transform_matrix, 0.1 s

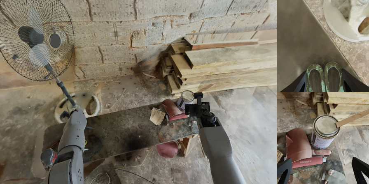R 607 -284 254, 79 -8 -60, 2 -99 16, 89. L 582 525 25, 15 41 -90, 94 -35 0, 50. Base. Camera 161 61 978, 60 0 -80, 0 -100 0
right matrix: 0.608 0.020 0.794 0.607 0.138 -0.987 -0.081 -0.284 0.782 0.159 -0.602 0.254; gripper: 0.089
left matrix: 0.312 0.938 0.152 0.582 0.843 -0.348 0.411 0.525 0.438 0.000 -0.899 0.025; gripper: 0.050
base: 0.000 0.000 0.000

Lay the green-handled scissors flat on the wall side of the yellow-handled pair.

left matrix: 0.326 0.936 0.136 0.580 0.839 -0.352 0.414 0.520 0.436 -0.021 -0.900 0.013; gripper: 0.044
